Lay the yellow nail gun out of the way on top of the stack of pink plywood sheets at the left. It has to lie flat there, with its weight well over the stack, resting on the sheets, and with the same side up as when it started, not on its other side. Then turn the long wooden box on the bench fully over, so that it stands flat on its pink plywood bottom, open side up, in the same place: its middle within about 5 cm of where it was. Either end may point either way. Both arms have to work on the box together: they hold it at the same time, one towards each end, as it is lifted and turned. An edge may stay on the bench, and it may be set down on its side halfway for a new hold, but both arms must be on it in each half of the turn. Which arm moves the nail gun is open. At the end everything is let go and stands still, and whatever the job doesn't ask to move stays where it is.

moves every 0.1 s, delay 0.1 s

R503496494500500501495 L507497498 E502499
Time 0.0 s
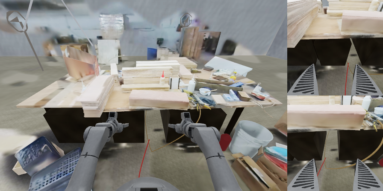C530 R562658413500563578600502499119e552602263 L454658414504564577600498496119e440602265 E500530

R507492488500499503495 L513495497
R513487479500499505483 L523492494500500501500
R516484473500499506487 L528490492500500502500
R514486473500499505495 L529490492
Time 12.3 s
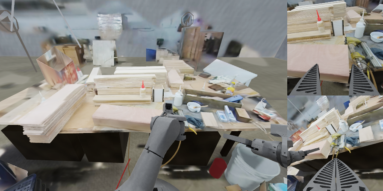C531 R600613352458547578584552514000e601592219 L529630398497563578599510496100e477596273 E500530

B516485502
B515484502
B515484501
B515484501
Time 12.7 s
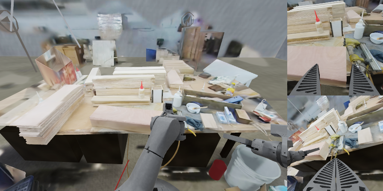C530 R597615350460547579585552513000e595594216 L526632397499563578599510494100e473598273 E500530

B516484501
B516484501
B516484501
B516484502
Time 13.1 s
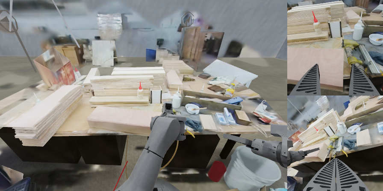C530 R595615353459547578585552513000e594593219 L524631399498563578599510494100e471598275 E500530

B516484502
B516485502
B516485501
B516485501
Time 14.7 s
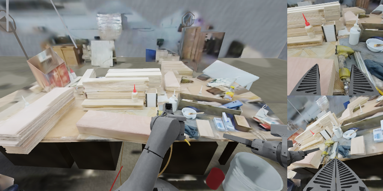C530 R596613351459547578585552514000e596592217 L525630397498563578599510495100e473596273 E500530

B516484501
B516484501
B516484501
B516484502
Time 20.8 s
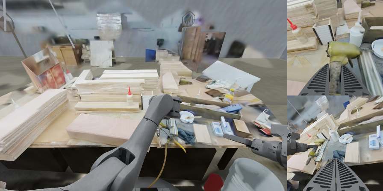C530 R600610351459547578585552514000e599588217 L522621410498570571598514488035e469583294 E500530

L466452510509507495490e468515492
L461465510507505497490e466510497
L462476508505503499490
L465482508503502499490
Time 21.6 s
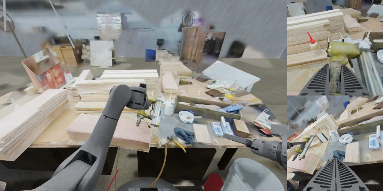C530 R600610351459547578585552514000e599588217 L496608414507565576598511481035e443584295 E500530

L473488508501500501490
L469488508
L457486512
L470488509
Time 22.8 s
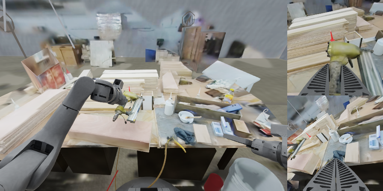C530 R600610351459547578585552514000e599588217 L462605420507566575597514479035e412571293 E500530

L472488508
L467488509501499500490e471471494
L457486511e467464493
L467485510502498501490
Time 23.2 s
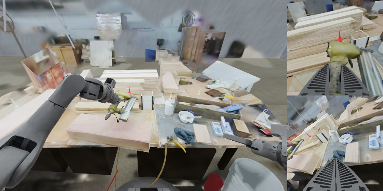C530 R600610351459547578585552514000e599588217 L449604422507567574597514479035e402562291 E500530

L467486509502497501490
L469490506
L458489507501497501490e479471491
L469489507501497501490e483472495
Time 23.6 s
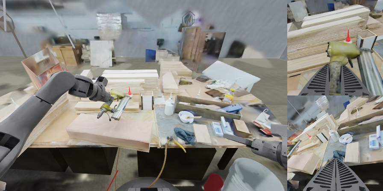C530 R600610351459547578585552514000e599588217 L439604422505567574597514480035e396555289 E500530

L469487506501497500490
L465485508501497499490
L459489506500496500490
L470489506501497501490
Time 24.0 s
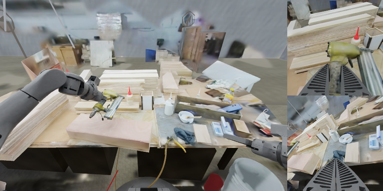C530 R600610351459547578585552514000e599588217 L425603423502569572598514483035e391547286 E500530

L471489506501497501490e492480496
L468490505500497500490e491477496
L457485508500496500490
L469484509502497500490
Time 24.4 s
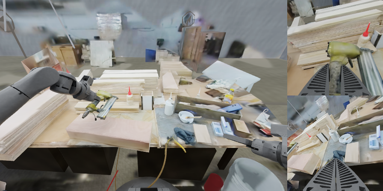C530 R600610351459547578585552514000e599588217 L415603423500571570598514486035e389542285 E500530

L472488506501497500490
L468490506500497500490
L458489506500496501490
L471488506
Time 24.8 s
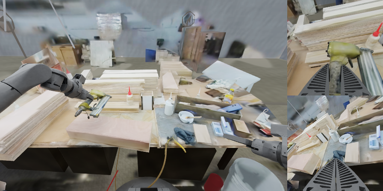C530 R600610351459547578585552514000e599588217 L403603424498573569598514489035e388537285 E500530

L473489505501498500490
L468491505500498500490e498483501
L458488507500496501490e498482502
L469482509502497500490
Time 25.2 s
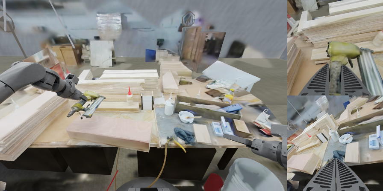C530 R600610351459547578585552514000e599588217 L390604424495575566599514491035e387533285 E500530

L472482510502497500490
L469489507
L460488507500497501490
L473486507501497500490
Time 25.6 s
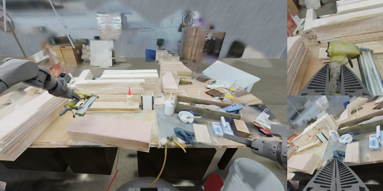C530 R600610351459547578585552514000e599588217 L379604424493576564599514493035e387530286 E500530

L478485508502497500490
L481489507
L477490506501498500490
L481487507
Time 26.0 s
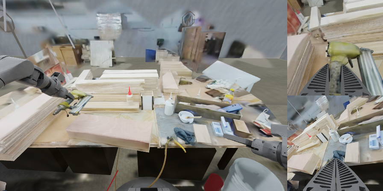C530 R600610351459547578585552514000e599588217 L369603424491577563599514497035e388527288 E500530

L486487507
L490488507502499500490
L492490507
L494490506
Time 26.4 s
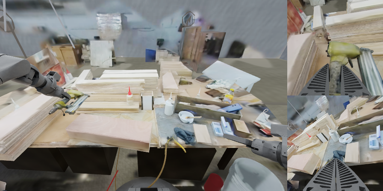C530 R600610351459547578585552514000e599588217 L365603425491577563599514498035e389526290 E500530

L494491506
L494490506501500500490
L494490506
L496489507
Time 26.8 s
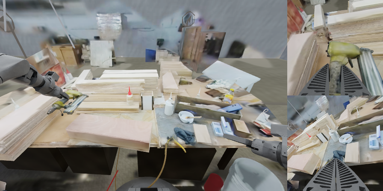C530 R600610351459547578585552514000e599588217 L363603425491578562599513498035e389525291 E500530

L496491506
L497491506
L499491505
L500491505
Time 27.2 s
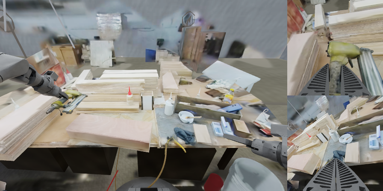C530 R600610351459547578585552514000e599588217 L362603425491578562599513498035e390524292 E500530

L501491505
L501491505
L501491505
L500493504
L500495503
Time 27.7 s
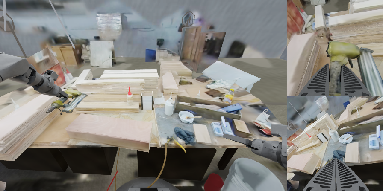C530 R600610351459547578585552514000e599588217 L362601426491577563599513498035e390524292 E500530

L500497502
L500498501
hold
hold
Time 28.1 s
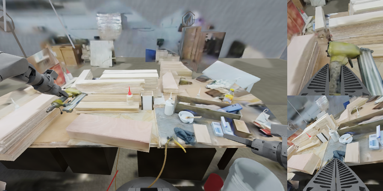C530 R599610351459547578585552514000e598588217 L361601426491577563599513498035e389524292 E500530

hold
B502504501
B503509501
B503513500
B504518501
B504520501
B504521501
B504521501
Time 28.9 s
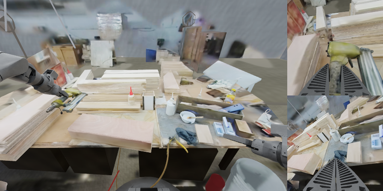C531 R597615349459547578585552513000e596593216 L360606426491577563599513497035e387529291 E500530

B504521501
B504521501
B504521500
B504521500
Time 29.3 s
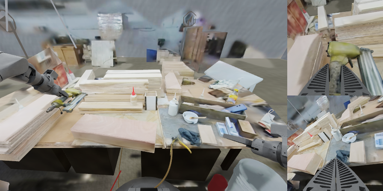C531 R591617348459547578585552514000e591595214 L353608423491577563599513498035e381531288 E500530

B504521501
B504521501
B504521501
B504521501
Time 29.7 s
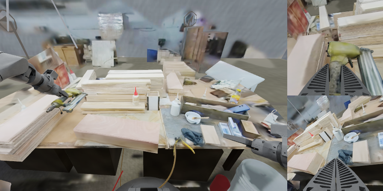C531 R601612348459547579585552513000e599590214 L363603425491577563599514497035e391526290 E500530

B504521500
B504521500
B504522501
B504522501
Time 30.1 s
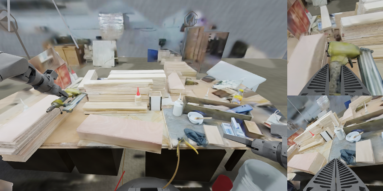C530 R595615351460547579585552513000e593593217 L358606429492577563599514497035e385529294 E500530

B504522501
B504521501
B504521501
B504521500
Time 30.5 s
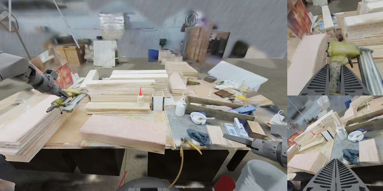C531 R598614350460547579585552513000e596592216 L361605429492577563599514497035e388528294 E500530

B504521500
B504521501
B504521501
B504521501
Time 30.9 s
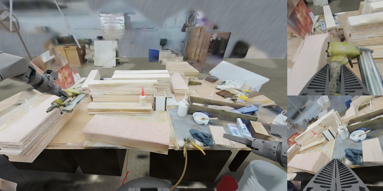C531 R595615349459547578585552513000e594593215 L358606426491577563599514497035e385529291 E500530

B504521501
B504521500
B504522500
B504522501
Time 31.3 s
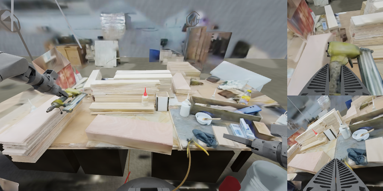C530 R595613350459547578585552513000e594592217 L358604427491577563599514497035e385527292 E500530

B504522501
B504521501
B504521501
B504521501
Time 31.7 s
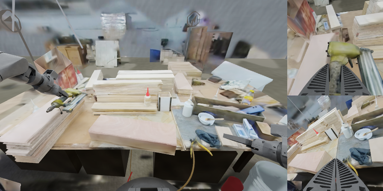C530 R596612351459547578585552514000e596590218 L358603427491577563599514498035e386526293 E500530

B504521500
B504521500
B504521501
B504521501
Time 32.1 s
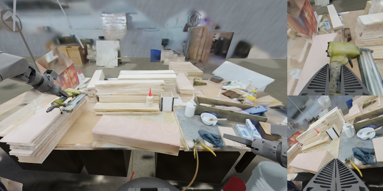C531 R596616352459547578585552513000e595594219 L358606429491577563599514498035e386530294 E500530

B504521501
B504521501
B504522500
B504522500
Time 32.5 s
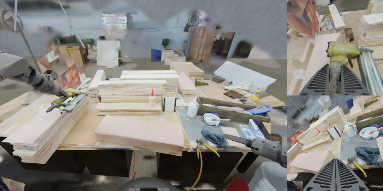C530 R594613350459547578585552513000e593591216 L357604426491577563599514497035e384527291 E500530

B504522501
B504521501
B505521501
B505521501
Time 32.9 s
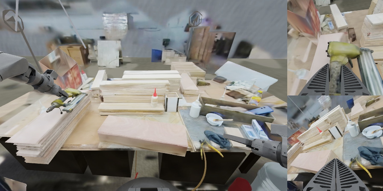C530 R595614348459547578585552514000e594592214 L356605423491577563599514498035e385528288 E500530

B504521501
B504521501
B504521500
B504521500
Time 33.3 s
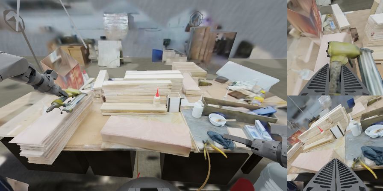C530 R592610350459547578585552513000e590589216 L354601427491577563599514497035e381524292 E500530

B504521501
B504521501
B504522501
B504522501
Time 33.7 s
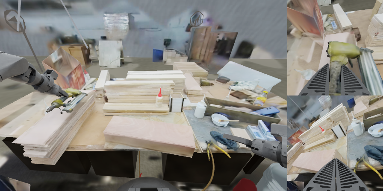C530 R599609350459547578585552514000e598587216 L361600426491577563599514498035e389523291 E500530

B504522501
B504521500
B504521500
B504516500
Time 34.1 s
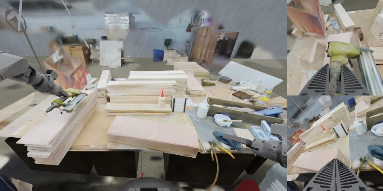C531 R593610348460547579585552512000e590589214 L357601428492577563599514496035e382524293 E500530

B503511500
B502507500
hold
hold
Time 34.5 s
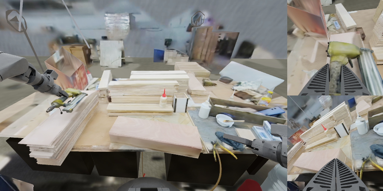C531 R597614348460547579585552513000e595593214 L360605426491577563599514497035e387528291 E500530

hold
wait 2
L500503500
L500508499500499500490
L499517499500499499490
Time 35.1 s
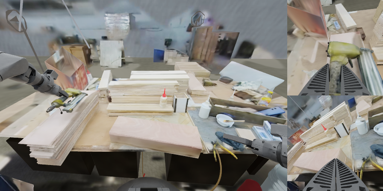C530 R596613350460547579585552513000e595591216 L359604428491577563599514498035e386528293 E500530

L500523498500499498490
L501517498
L501515498499499498490
L501513499
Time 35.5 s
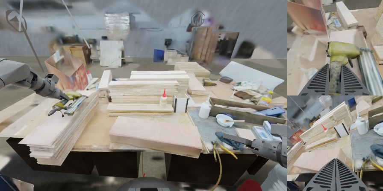C530 R596613350460547579585552513000e595591216 L358611428491577563599512499035e386530293 E500530

L501514499
L501512499
L501510498
L502509499
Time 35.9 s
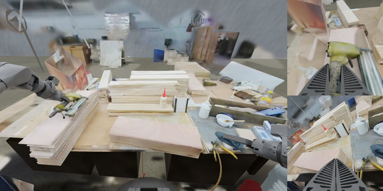C530 R596613350460547579585552513000e595591216 L358614428492577563599511499035e387531294 E500530

L502509499
L501508499
L501507498
L501506498
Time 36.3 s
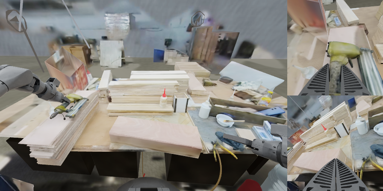C530 R596613350460547579585552513000e595591216 L358616428492577563599511499035e387532294 E500530

L501506499
L502506499
L502505498
L502505497499500499526
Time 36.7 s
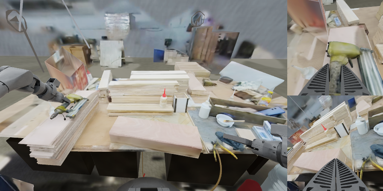C530 R596613350460547579585552513000e595591216 L358617428492577563599511499035e387532294 E500530

L501505497499500499526
L501505497499500499525
L501506496499500500505
L501505496
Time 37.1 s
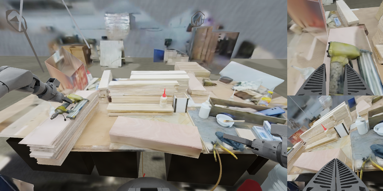C530 R596613350460547579585552513000e595591216 L358617428492577564599511499059e387532294 E500530

L501504497
L499501498
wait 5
L501494498
L501488497
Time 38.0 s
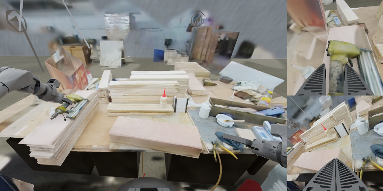C530 R596613350460547579585552513000e595591216 L359617427492577563599511499059e387532293 E500530

Re508492492 L501475497
Re510489490 L500464496
R500502498 L500471498
L507475495501500499500
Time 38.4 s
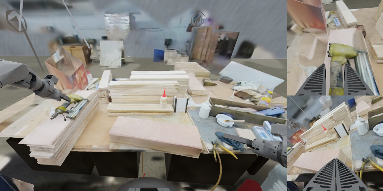C530 R597613350460547579585551513000e597589214 L359608425492577563599511499059e385529290 E500530

L516475490501501498500
Re510489491 L524483485501503497490
Re511487490 L528496482500503496490
R502502499 L528504481499503496494
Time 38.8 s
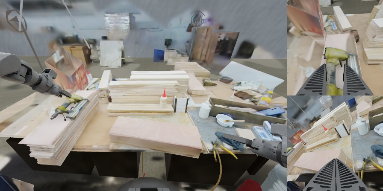C530 R596613350460547579585551513000e598588212 L369600421499576564600505496048e382528284 E500530

L529506482499503496491
L530506482500503496491
L531507481500504496500
Re507492494 L520507487500503497500
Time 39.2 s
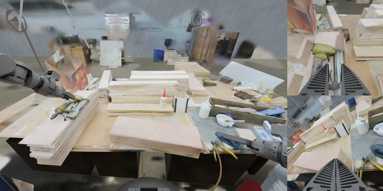C530 R596613350460547579585551513000e599586211 L382602414507576564600497492038e379529277 E500530

Re507492494 L520506488500502497491e497506488
L527503487501502496491e497508486
L535512480499504495495
L523513484498503497500
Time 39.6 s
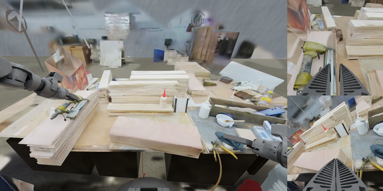C530 R597613350460547579585551513000e600585210 L392602409515575564599491488028e378529272 E500530

L521507487500502497491
L528502487501503496491
L532507482500503496495e498514486
L521506487500502497500e499522491
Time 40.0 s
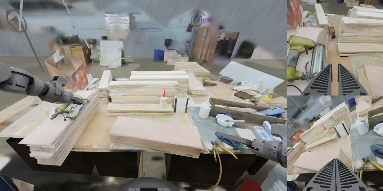C530 R596613350460547579585551513000e601584210 L402600406521572566598487484018e377530267 E500530

Re504495498 L526521481497503496492
Re504495498 L531515482498503496492
L536508483500504495500e500523488
L524508487500503496500e500525492
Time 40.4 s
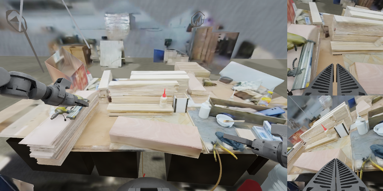C530 R597613350460547579585551513000e601583209 L413603400528571564596481480009e377536263 E500530

R498503502 L525517486499503495500
R496507505 L529516487500503494500
R497507506 L530516487500504493500
R496512511 L525524490501505492491
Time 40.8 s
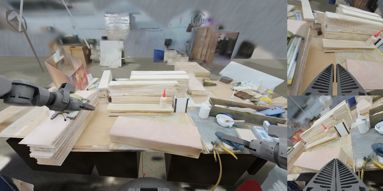C530 R595615351459547578584552513000e600584210 L424609394537569562593472476009e377544260 E500530

R493519514 L520530495501505492491e504524495
R492520516 L519534496501505491500e505524498
R492521517 L517533499501504491500
R492522518501500499500 L513534501501504491500
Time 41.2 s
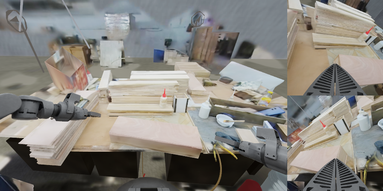C530 R590624356459547578584552513000e598587212 L432621392549564559587462468000e379551259 E500530

R493523518 L511533503501504492500
R496514514 L505519505502502495500
R498516512 L504518507502501496500
R498524512 L506526507501502496500
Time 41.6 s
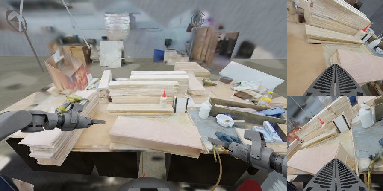C530 R587633361459547578585552513000e596590216 L436633391557559557582455464000e381557262 E500530

R497525512 L507528507501502497500
R499517511 L504516510502501498500
R500514508 L503513508
R500513506 L501512507
